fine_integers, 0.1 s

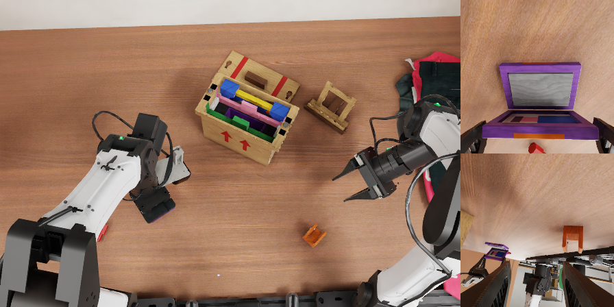R 244 -221 87, -20 67 -71, -89 -43 -15, 45. L 249 207 59, -2 10 -99, -83 -55 -4, 90. Camera 24 31 896, 36 -1 -93, -4 -100 0
24363,-22120,8691,-21624,12735,7508,4545,24897,20707,5940,-26936,14471,996,9039

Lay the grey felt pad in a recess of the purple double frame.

25657,-22715,10040,-21702,12290,6468,4420,24337,20788,6725,-28332,13605,-1270,9120
